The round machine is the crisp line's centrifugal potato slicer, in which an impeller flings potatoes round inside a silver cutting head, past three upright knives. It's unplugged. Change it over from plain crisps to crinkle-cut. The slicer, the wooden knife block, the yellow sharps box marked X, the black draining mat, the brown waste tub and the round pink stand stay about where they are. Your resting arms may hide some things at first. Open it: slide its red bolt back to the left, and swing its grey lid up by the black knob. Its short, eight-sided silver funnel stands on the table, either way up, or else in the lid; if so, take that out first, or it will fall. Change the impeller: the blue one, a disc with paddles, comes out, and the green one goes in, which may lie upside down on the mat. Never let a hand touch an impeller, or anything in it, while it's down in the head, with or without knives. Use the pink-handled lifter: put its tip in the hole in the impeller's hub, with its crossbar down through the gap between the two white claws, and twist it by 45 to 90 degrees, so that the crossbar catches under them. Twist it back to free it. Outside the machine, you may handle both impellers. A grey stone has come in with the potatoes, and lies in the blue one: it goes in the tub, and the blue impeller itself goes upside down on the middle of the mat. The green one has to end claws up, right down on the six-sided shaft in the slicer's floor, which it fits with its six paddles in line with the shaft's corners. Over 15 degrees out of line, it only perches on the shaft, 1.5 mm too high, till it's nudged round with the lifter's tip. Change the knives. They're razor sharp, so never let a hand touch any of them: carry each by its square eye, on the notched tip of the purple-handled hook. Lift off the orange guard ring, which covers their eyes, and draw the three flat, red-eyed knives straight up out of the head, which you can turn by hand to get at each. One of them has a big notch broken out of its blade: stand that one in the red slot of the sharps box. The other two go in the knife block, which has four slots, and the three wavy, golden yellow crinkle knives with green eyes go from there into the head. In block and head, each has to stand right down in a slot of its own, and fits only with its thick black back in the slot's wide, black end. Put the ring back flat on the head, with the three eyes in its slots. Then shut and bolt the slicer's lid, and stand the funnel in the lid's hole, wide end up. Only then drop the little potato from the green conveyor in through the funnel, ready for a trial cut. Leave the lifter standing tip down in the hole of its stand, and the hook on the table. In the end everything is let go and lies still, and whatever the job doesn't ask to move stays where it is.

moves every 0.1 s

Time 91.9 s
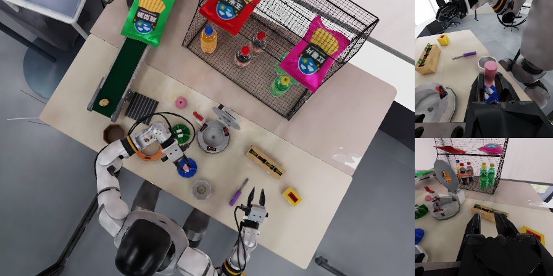C585 R543779233525532592597498475023e510781153 L483788245554537425419500442016e418767255

hold
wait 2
L500495500
L500491500
L500481508501495499490
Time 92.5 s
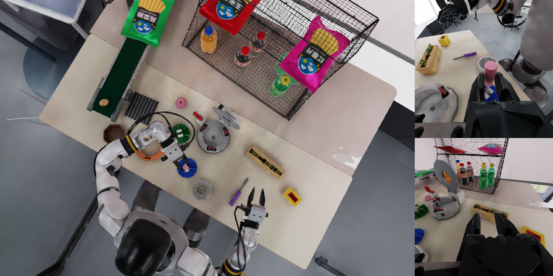C585 R543779233525532592597498475023e510781153 L483787246555537425419500441016e417766256

L500474515501490498490
L499469532501480497490
L499467543501473495490e478477500
L498471553501467495490e478479498
